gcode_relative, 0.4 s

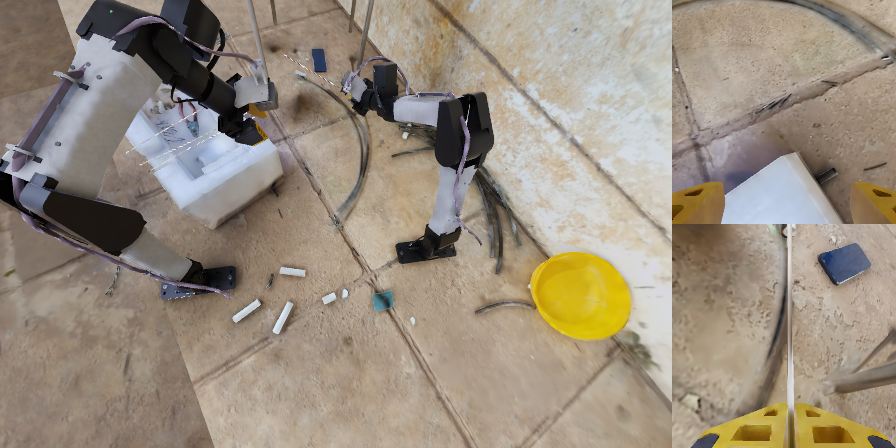R 573 -190 112, 78 35 -52, 62 -54 57, 1. L 305 101 285, 8 -57 -82, -99 2 -11, 53. Camera -82 24 702, 29 -13 -95, -15 -98 9

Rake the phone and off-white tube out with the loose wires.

T1 G91 G1 X34.8 Y-12.2 Z-20.9 A0.1 B-0.3 C-1.7 S0.0
T2 G91 G1 X-4.9 Y3.2 Z1.7 A-1.3 B2.1 C2.2 S61.6
